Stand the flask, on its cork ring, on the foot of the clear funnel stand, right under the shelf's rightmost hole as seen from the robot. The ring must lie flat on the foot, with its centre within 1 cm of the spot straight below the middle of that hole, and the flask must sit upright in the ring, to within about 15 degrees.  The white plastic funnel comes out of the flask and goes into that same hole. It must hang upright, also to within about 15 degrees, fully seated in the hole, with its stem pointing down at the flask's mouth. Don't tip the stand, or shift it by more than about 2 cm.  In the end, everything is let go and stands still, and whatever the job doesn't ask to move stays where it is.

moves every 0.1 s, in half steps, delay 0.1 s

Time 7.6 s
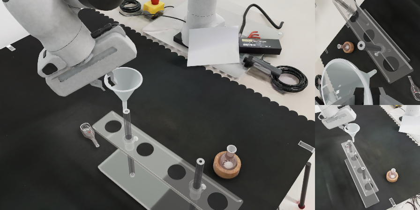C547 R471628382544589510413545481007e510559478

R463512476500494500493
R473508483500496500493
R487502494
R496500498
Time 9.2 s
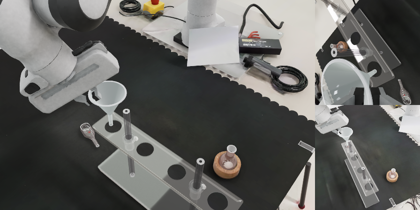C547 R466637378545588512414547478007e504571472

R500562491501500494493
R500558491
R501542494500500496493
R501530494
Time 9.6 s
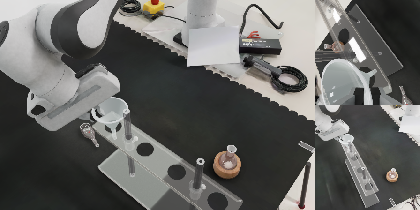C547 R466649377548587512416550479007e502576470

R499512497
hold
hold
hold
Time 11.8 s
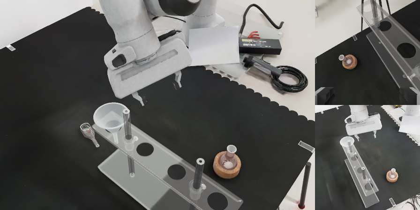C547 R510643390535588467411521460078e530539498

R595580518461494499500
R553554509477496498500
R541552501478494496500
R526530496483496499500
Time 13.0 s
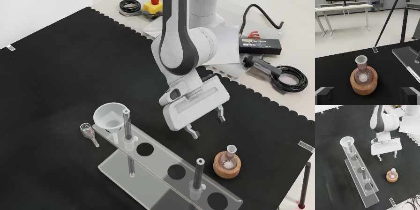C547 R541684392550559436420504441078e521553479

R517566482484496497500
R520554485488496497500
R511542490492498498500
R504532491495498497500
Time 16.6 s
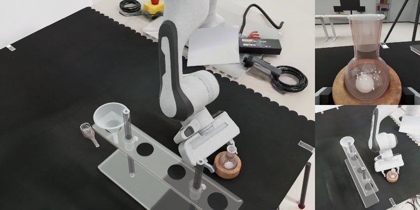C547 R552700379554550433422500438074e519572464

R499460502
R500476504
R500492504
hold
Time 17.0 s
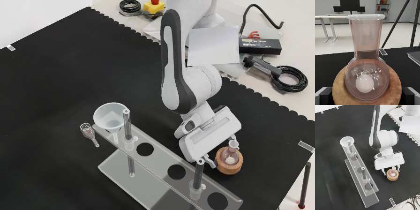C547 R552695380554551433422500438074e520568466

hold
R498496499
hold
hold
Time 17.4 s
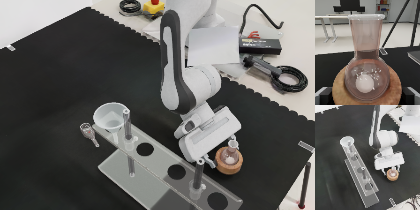C547 R551695380554550433422500438074e520568466

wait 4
R485500504500502500500
R467498509500504500500
R437498517500508500500
R420496525498510499500
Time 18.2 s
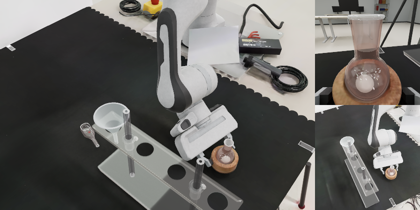C547 R545695382552551431420501440074e517567468

R405496529498510499500
R400496531500508500500
R397498527500506500500
R400500526
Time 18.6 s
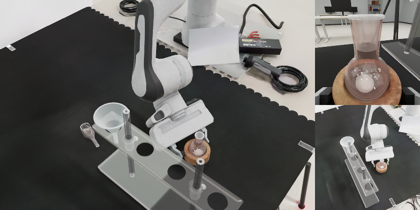C547 R524694388547550427416500446074e511565473

R399502524
R396504520500496500500
R395504509500492500500
R395508502500490500500
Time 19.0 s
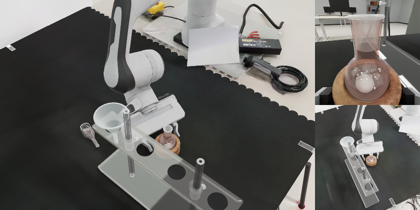C547 R502694392549550428417500444074e504566476

R399512489500490500500
R403512482500492500500
R422512468502492501500
R433510463502492501500
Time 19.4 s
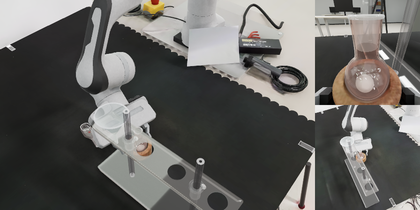C547 R483696390553550431421500439074e498572476

R450508460501494498500
R457508460501496498500
R470508471
R478504477
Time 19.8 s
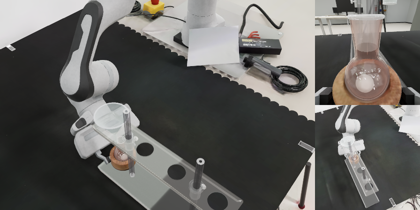C547 R474697382555550433423501437074e495579474

R492504488
R498508495
R500512500
R496512498
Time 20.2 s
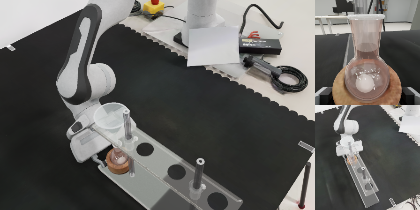C547 R473698381555550433423501437074e495581473

R497506497
R497504497
R499504497
R499504497
R499504497
R499504497
R500504500
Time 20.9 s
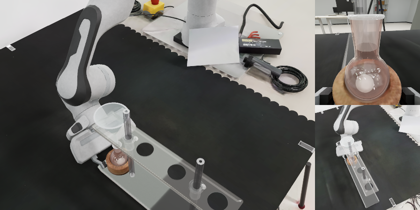C547 R473698381555550433423501436074e495582472

R500504500
R500504500
R500504500499500502514
hold
R491500511
R482492520
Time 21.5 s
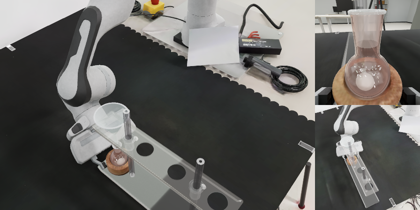C547 R472699381555550433423500437076e494582473

R471482535
R469478543
R473476540
R478476534
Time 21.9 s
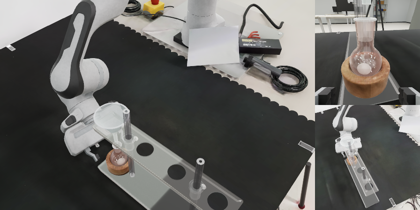C547 R466696389555550433422500437076e493579476

R486482526
R488486521
R495492511
R500494504
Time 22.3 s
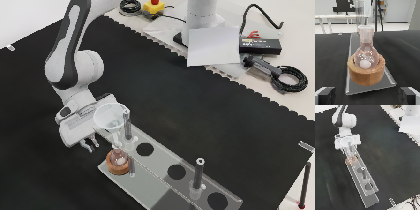C547 R463694392555550433422500437076e492577478

R504496502
R502496501
R502496501
R502496501
hold
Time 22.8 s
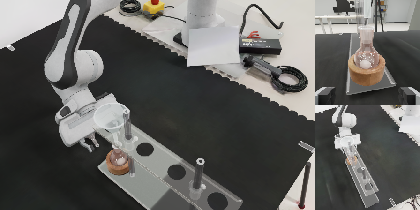C547 R463694392555550433423500437076e492577478

hold
hold
hold
hold
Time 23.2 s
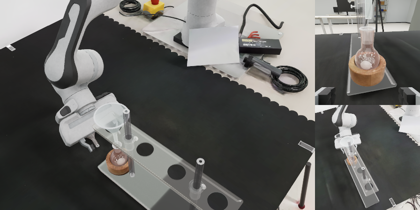C547 R463693392555550433423500437076e492577478

hold
hold
hold
hold
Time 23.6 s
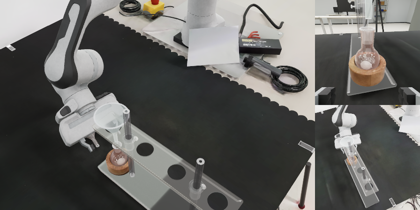C547 R463693392555550433423500436076e492577478

hold
hold
hold
hold
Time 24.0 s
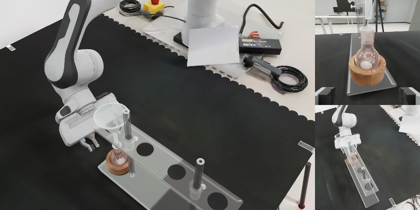C547 R463693392555550433423500436076e492577478

done
